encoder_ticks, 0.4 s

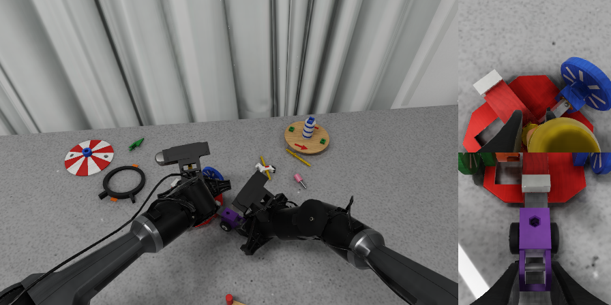R joints 22 89 -55 40 30 -61, 340 -97 33, 39 50 -77, 78 -63 -1, 22. L joints -48 118 -103 38 58 -72, 426 4 59, 63 6 -77, 13 -99 3, 15. Camera 2 -30 654, 66 -7 -75, -10 -99 0
2294,3060,1425,2504,2392,1352,22,1505,3388,873,2477,2702,1232,15

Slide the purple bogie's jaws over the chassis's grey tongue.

2293,3059,1427,2510,2383,1341,0,1505,3387,873,2477,2703,1232,0
